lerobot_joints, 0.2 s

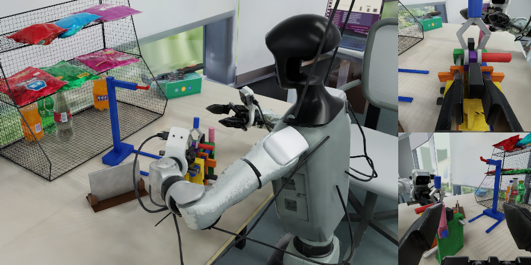R joints -12 -26 -10 1 39 -2 63, 298 -124 152, 55 80 24, 83 -56 -1, 81. L joints -44 67 -51 -4 -60 -5 -40, 278 35 115, 21 -94 -26, -98 -22 1, 17. Camera -261 819 710, 48 -73 -49, -84 -55 0
{"right_j1.pos": -11.9, "right_j2.pos": -26.0, "right_j3.pos": -10.4, "right_j4.pos": 1.4, "right_j5.pos": 39.2, "right_j6.pos": -2.1, "right_j7.pos": 62.6, "right_grip.pos": 99, "left_j1.pos": -44.2, "left_j2.pos": 66.6, "left_j3.pos": -51.1, "left_j4.pos": -3.8, "left_j5.pos": -59.7, "left_j6.pos": -4.7, "left_j7.pos": -40.5, "left_grip.pos": 21}

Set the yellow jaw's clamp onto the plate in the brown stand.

{"right_j1.pos": -11.9, "right_j2.pos": -26.0, "right_j3.pos": -10.4, "right_j4.pos": 1.4, "right_j5.pos": 39.2, "right_j6.pos": -2.1, "right_j7.pos": 62.6, "right_grip.pos": 100, "left_j1.pos": -44.2, "left_j2.pos": 66.6, "left_j3.pos": -51.1, "left_j4.pos": -3.8, "left_j5.pos": -59.7, "left_j6.pos": -4.7, "left_j7.pos": -40.5, "left_grip.pos": 16}
